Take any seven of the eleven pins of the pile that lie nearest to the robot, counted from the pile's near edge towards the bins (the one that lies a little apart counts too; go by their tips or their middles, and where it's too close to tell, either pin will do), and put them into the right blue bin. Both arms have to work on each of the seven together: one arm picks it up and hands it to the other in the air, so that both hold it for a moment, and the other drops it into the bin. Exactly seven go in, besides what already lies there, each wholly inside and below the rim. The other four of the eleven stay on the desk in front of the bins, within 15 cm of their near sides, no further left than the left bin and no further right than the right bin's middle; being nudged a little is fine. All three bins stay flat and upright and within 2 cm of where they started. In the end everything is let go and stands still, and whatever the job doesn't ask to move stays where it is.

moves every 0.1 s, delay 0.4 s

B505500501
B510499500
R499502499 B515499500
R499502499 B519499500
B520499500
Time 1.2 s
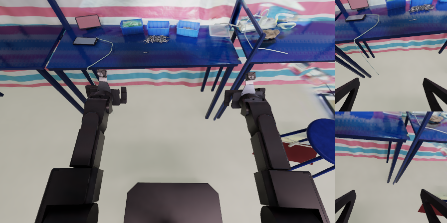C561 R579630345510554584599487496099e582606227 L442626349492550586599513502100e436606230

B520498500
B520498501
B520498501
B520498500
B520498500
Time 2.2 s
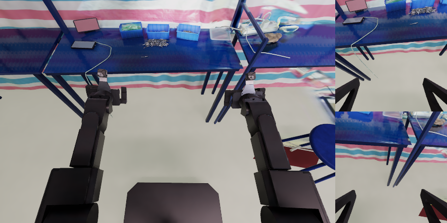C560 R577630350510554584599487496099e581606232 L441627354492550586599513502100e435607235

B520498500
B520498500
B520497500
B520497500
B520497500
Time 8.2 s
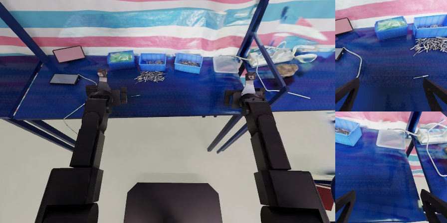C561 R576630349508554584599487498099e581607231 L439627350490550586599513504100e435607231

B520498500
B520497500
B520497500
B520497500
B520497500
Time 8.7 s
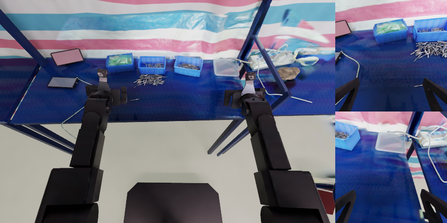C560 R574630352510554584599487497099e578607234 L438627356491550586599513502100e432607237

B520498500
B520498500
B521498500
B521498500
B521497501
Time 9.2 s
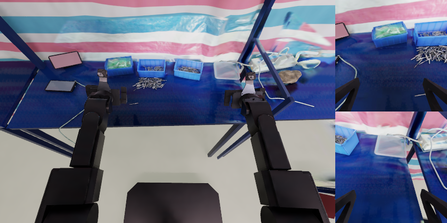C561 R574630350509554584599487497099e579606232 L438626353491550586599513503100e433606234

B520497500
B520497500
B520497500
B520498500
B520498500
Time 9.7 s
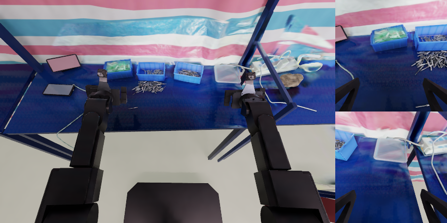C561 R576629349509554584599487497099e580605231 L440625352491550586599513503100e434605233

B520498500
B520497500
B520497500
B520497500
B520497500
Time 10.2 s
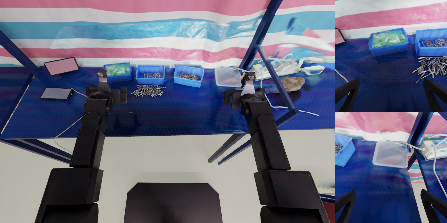C560 R571631353509554584599487497099e575607235 L435628356491550586599513503100e430607237

B520498500
B520498500
B520498500
B520497500
B520497500
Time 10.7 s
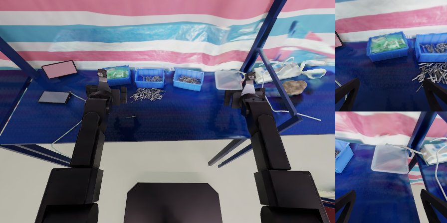C560 R578632351509554584599487497099e581609233 L441629355491550586599513502100e435609236

B520497500
B520497500
B520498500
B520498500
B520498500
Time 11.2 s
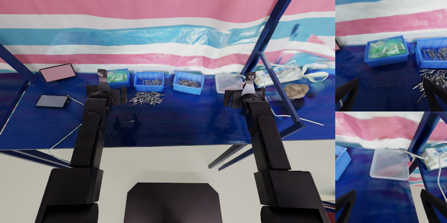C560 R575631351509554584599487498099e580607233 L439627352490550586599513503100e434607233

B520498500
B520497500
B520497500
B520497500
B520497500
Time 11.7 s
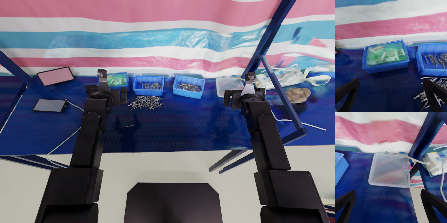C560 R576630350509554584599487498099e581607232 L440627352491550586599513503100e435607234

B520498500
B520498500
B520498500
B520497500
B521497500
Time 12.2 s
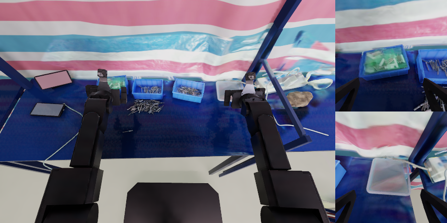C560 R578630349509554584599487497099e581606231 L441626352491550586599513503100e436606233

B521497500
B521497500
B515498500
B510498500
B505499500
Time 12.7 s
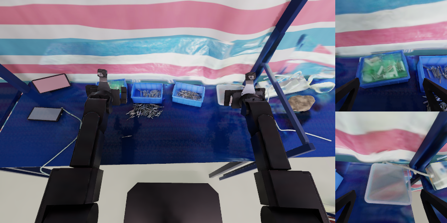C561 R575630350509554584599487498099e579606232 L438626352491550586599513503100e433606233

hold
hold
hold
L502500492496506503460
L505500483491511505460
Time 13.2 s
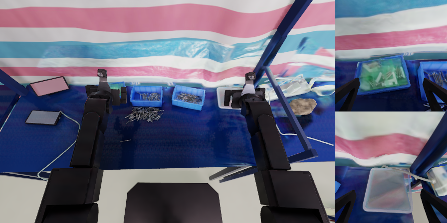C560 R576627354510554584599487497099e579603236 L439624357491550586599513502100e433603238

L502497475489515508460
L502498470488518510460
L504498469487520510470
L505498470487519510487
L505499471487519511500
L507502470487520509500
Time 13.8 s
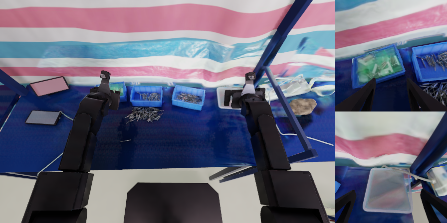C560 R576627354510554584599487497099e579603236 L442625350501563578597520483040e425601236

L506504470487519509500
L503505471486519510500
L506505472486520510500
L505503476488519510500
L506501478488519509500
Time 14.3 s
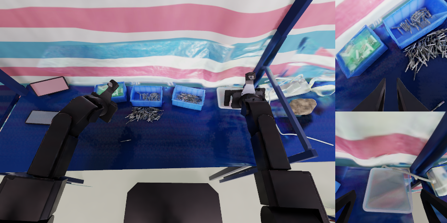C560 R576627354510554584599487497099e579603236 L445627335513582556580525445017e410594235

L505504477487519509500
L504507478487519509500
L503510477487519510500e483481525
L501516478486519510500e484479531
L496519480485519512500
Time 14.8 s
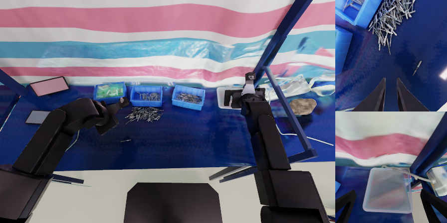C560 R576627354510554584599487497099e579603236 L448631318513596526551517415017e401587240

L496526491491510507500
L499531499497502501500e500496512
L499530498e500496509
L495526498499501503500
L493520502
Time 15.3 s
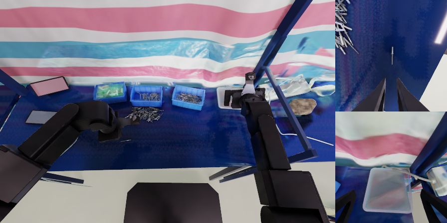C560 R576627354510554584599487497099e579603236 L451636307502600502519502402017e396581251

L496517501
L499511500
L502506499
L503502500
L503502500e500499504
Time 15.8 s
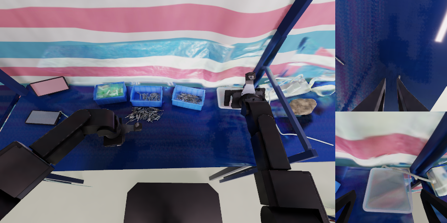C560 R576627354510554584599487497099e579603236 L450649306501600501516501401017e397580254

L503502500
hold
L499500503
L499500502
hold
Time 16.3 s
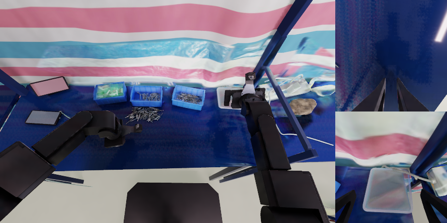C560 R576627354510554584599487497099e579603236 L450651306500600500517500401017e397581255

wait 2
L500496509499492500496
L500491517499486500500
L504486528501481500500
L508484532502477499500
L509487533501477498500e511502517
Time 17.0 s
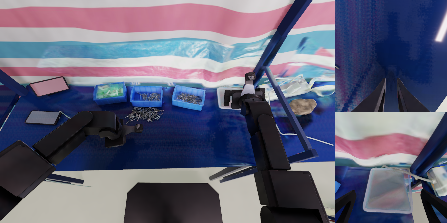C560 R576627354510554584599487497099e579603236 L450651306500600499518499402017e398581255

L508489532500477498500e510499520
L501496533501478501500
L508505529500478498500
L507514515499487498500
L503516506500497500500e503497510
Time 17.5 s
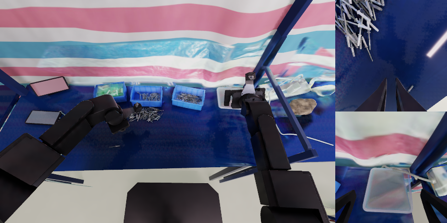C560 R576627354510554584599487497099e579603236 L451645319500600500554500416013e402583259

L497517500e497493509
L495516498
L492509500
L494503500
L497500501
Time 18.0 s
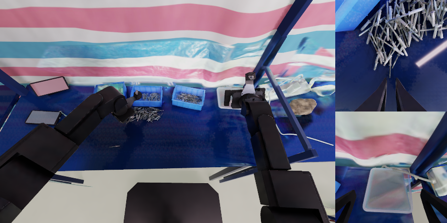C560 R576627354510554584599487497099e579603236 L454649329502600501572499431013e408584265

L497500501
L497500501
L497500501
L497499501
L497500500
L497500500
L497500500
L497500500
L497500500
L498500500
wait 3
L498501500
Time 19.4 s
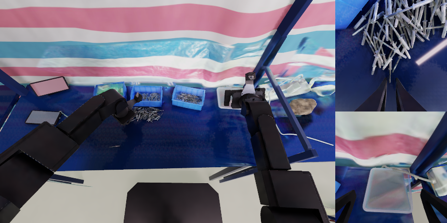C560 R576627354510554584599487497099e579603236 L453652329501600500572499431013e408583267

L497501499
L497503498
L497505498
L499507497e497495504
L499507497e496494505
L498503499
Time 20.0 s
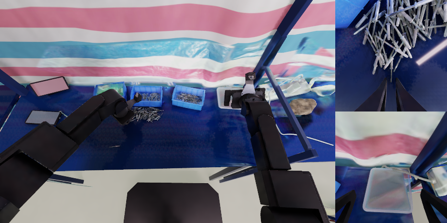C560 R576627354510554584599487497099e579603236 L453652329501600500572500431013e407583267

L499502499
L499502498
L499502498
L499502498
L499502498
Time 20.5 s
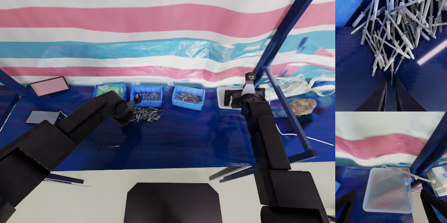C560 R576627354510554584599487497099e579603236 L452654329500600501572501430013e406581268

L499502498
L499502499
L499502499
R487501496498499505460 L499502499499499500487
R474502493496498511460 L499502499499499500487
R455500490495497518460 L498502499
R444501487494497522469 L499502498
R437502485494497524485 L499502498
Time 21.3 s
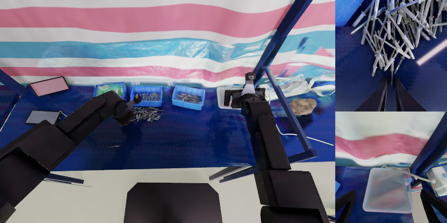C560 R576627354510554584599487497099e579603236 L452654329500600501572500431013e406581268

R435502484493497525500 L499502498e496495504
R433501484492496526500 L494498496e491492502
R434501484492496527500e474502496 L489494492
R436503484491497526500e479501496 L496482491499500496500
R434507481490494524500 L507473492499498491500
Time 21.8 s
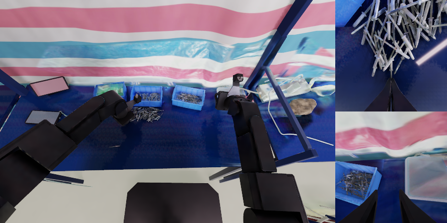C560 R552629349484562577597523502033e568606235 L452654329501600500573499432000e406581268

R429509479490495526500 L530464493500496487500
R428510478490495526500 L547460491499495483500e497500496
R436512477489495524500e488499496 L562466489500496480500e505504500
R444513477489496522500e498500499 L563473489500497483500
R454515474493495514500 L564478490499497482500
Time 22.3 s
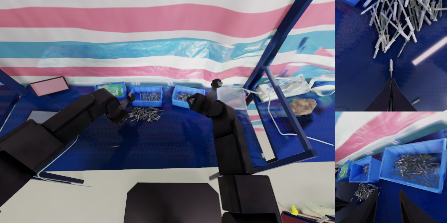C560 R519629343450556566576565502033e555606234 L449647326506600496576493436000e401578267

R462518473493497511500 L569484487499498481500
R470514477495498508500e501500493 L544496490499499489500e512508504
R478507485497499504500e510501499 L520505494500501495500e502498507
R493505491499497499500 L504504498
R504505497 L499498502
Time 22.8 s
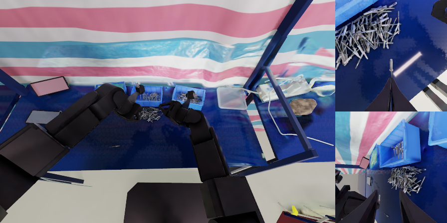C560 R493630336428540557548588498033e547606233 L470636322531595495579471446000e403580266

R504503499 L501496503
R503502499 L501496503
R503502499 L502496503
R502502499 L501496503
R502502499 L502496503
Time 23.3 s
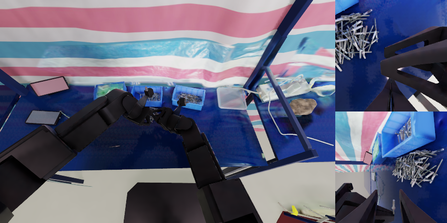C560 R483633330424537554541591495033e547606232 L481637319540591494576463447000e406582267

R501502499 L502495503
R501502499 L502495503
R502502499 L502495503
R501502499 L502495503
R501502499 L502495503
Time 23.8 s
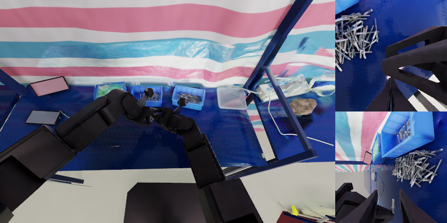C560 R484633330424537553541591495033e548606232 L481637319540591494576463447000e406582267

R501502499 L502496502
R501502499 L502498500
R501502499 L502498500
R501502499
R501502499
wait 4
R499502496500500500481
R498504493500500500481
R499504494500500499476e510501499
R499502497500500499487e510501502 Le498496503
Le498497503
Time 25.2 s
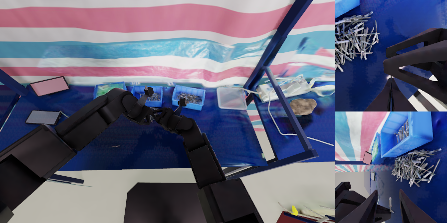C560 R484634330424537553541591495033e548606232 L481636320540591494576463447000e406582267

R499499501 L499498502
R498498501 L499499502
R498498501 L499498502
R498498501 L499498502
R499498501 L499498502
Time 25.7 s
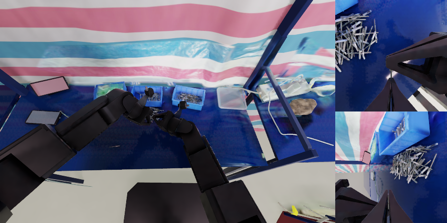C560 R484635328424537554541591494002e550607231 L482637319541591493576462447000e406581268

R499498501 L499499502501500500518
R499498501 L499498502501500500518
R499498502 L499499501500500500513
R499497502
R499498502
R499498501
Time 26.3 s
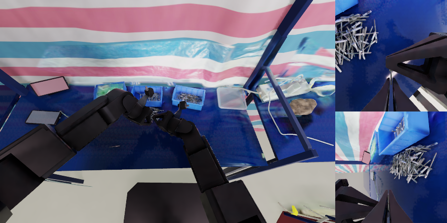C560 R484635328425538554541591494002e550607231 L482637319541591494576462447005e406581268

R499498501
R508495510500501500498 L495492500
R517491519499502499498 L491484501
R530487529494511495498e510499517 L481485496504507503500
R538480539490519491498e505499522 L475491490506514506500e474475503
R534471538491518490498 L463499481506519510500e468468502
R529470538491519491498 L457501477506524512500
R526472537489520493498 L457502476506524512500
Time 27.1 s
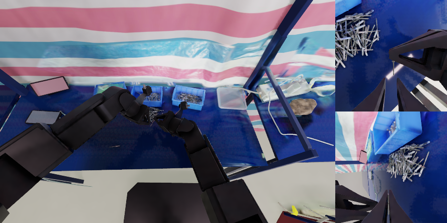C560 R485637328425541552542590490002e551607231 L480634319541591493576462447017e404580268

R526475536489520494498e493491545 L459503476506523511500
R529480536489520493498e499488550 L459504477507524511500
R532485535489518490498 L458506476506524511500
R535497533486519489498 L461511477506523511500
R531506529484520491498 L463516478506523511500
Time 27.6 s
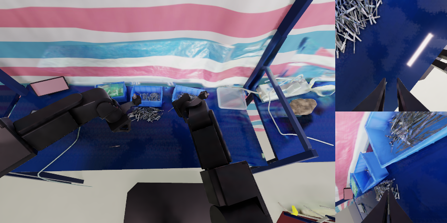C560 R509635343460572557547569444002e549604245 L459632311522597492554481418017e389566266

R521517525484519492498 L482524483502513506500
R504513514491510497498e490485526 L496518488498503502500e502503501
R492508501495501501498e502494511 L502512492e503504503
R496501498e506500502 L503507495e503503502
R516514507494509495498 L504516499
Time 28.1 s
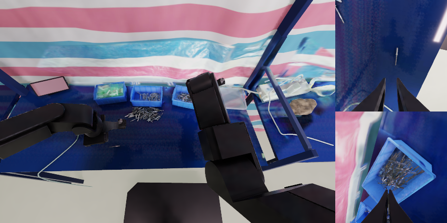C560 R529634357496589545531544415002e548597267 L439637303502600501518501402017e381556262

R515522509494509496498 L504525500
R498523507496503502498 L503530497
R489511502 L503527494
R489504498498499503498e503498503 L502526491
R490497502e504498504 L502518492
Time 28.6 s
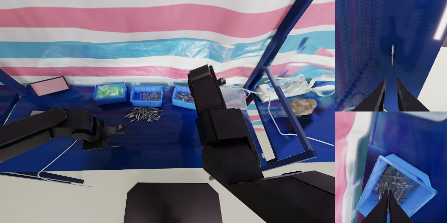C560 R534640359506593535522533408002e546593274 L438642301501600501516500401017e381556262

R499494505 L503511492
R505495505 L503508493
R503495505 L503508493
R501495505 L504508493
R500495505 L503507493
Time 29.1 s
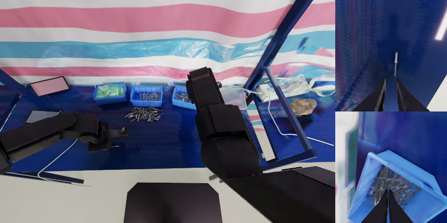C560 R530645359503595532522531407002e545592276 L438649302501600501516500401017e384560263

R500496505 L504507493
R500496504 L503507493
R500497502 L504507493
R500498501 L504507493
L504507493
R500499502 L504507493
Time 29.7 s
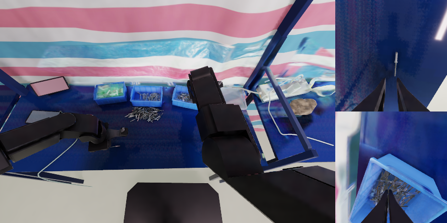C560 R532645360504594533522531408002e546592276 L437650302501600501516500401017e384560263

R500499502 L504507493
L503506495
R499498501 L502504497
R499498501 L500502499
hold
hold
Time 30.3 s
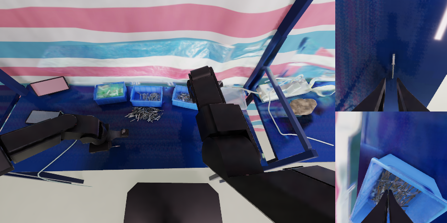C560 R532645360504594533522531408002e546592277 L438651301501600500516499401017e384560263

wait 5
R499500501500500500514 L501505500
R499500500500500500512 L502510501
R499500500500500500509 L502508500
R499501499 L501504500
R498493498 L500502500500500500483
R497484497e506500502 L500502500500500500483
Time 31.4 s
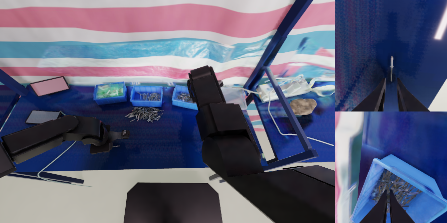C560 R532644361504594533522532408008e546591277 L438652300500600500516499401017e385561263

R494478498504496502513e512504496 L499500499500499500495
R494477497508492502513
R494482489510490503507
R487492479510487505500
R480496475511485506500 L503489500499498499500
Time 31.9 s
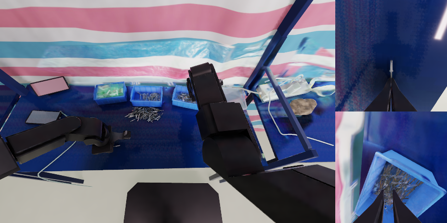C560 R530640360502594533522532408015e547592276 L439654300501600499515499401000e386562264

R475495474513484507500 L506479502499496498500
R469499470515482509500 L520469510498489494500
R466504466515480510500 L530463518497481490500
R468511462513480509500e527512461 L537467526498479489500
R468513464513480508500e527508467 L545471528498480488500
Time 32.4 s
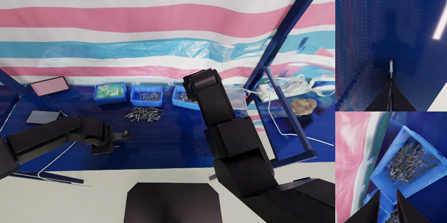C560 R523630357487586549535550421025e554596269 L439653300500600498517498401000e386562264

R471515465515480507500 L552474528498480487500
R468519462513480509500 L550475529498480488500
R471526461510481507500 L547478528497480488500
R476531464508483505500 L548479528497479488500
R482529469504488503500 L543482526497480489500
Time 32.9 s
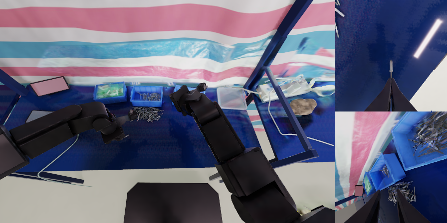C560 R502626346449559563546580462025e564603252 L454642306516598490551483416000e389566265

R485530471500493501500 L540485522497483489500
R489523476498496500500 L521497514499491494500e511504510
R492521480496499498500 L505507506500497498500e503498507
R495514486497500499500 L494506503
R497511488497499500500 L493499507
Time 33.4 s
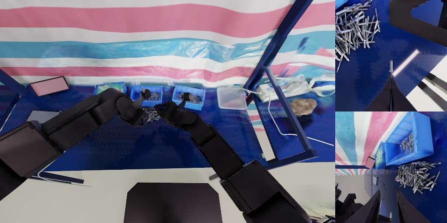C560 R487629334425535556540591496025e570604245 L478634317537593493574466442000e400576269

R497510490497499500500 L495496507
R498510491 L495495507
R498510491 L495495507
R498510491 L495495507
R498510491 L495495507
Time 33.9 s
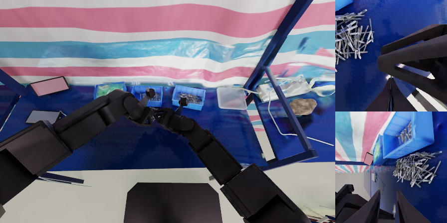C560 R485632330425536555541591497025e569604244 L483636318541591493575462447000e404578270

R498509492 L495495507
R498505495 L495495507
R498501498 L495496506
R498500499 L495498503
R498500499 L497499501
R498500499 L498499501
R498500499 L498499501
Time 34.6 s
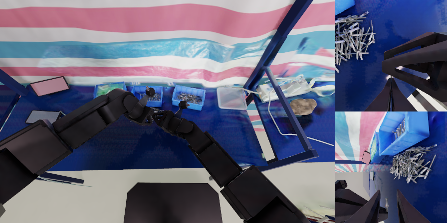C560 R485635328425538554542591495025e569604243 L483636319541591494575462446000e404578271

R498500499
R498500499 L498499501
L499499501
hold
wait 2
R500500500500500500475
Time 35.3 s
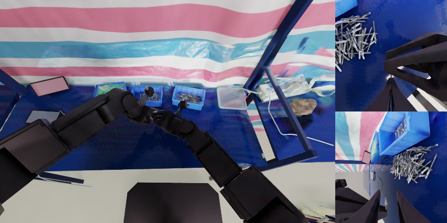C560 R484635328424537554541591495025e569604243 L482635319541591494576463447000e404577271

R500500500500500500475
R500500500500500500488
R502502500
R502502500
R502502500
R502502500
